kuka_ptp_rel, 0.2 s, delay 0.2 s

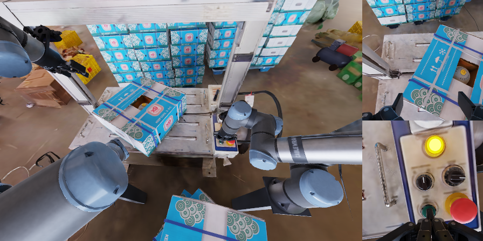R joints -18 -84 -139 -46 85 80, 257 -189 69, 9 0 -100, -14 -99 -1, 0. L joints -45 -52 -111 -86 69 42, 373 521 423, 48 -3 -88, -3 -100 2, 87. Camera -115 3 757, 59 7 -80, 7 -100 -4

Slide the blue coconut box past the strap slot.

R: PTP_REL {A1 0.00, A2 -0.01, A3 0.07, A4 -0.06, A5 0.00, A6 0.00}
R: GRIP(0.0)
